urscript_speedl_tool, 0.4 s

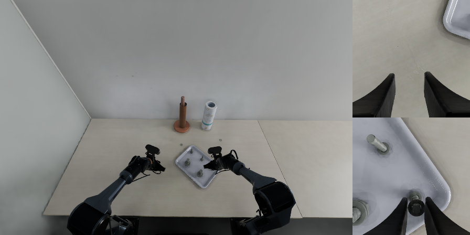R 236 881 377, -5 95 32, 99 0 17, 19. L -121 816 360, 18 89 41, 92 0 -40, 32. Camera 952, 0 75 66, 100 0 0

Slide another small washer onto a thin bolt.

speedl(in_tool([-0.006, 0.000, 0.021, 0.00, 0.00, 0.00]), a=5) # right
rq_move(215) # right
speedl(in_tool([0.000, 0.000, 0.000, 0.00, 0.00, 0.00]), a=5) # left
rq_move(172) # left
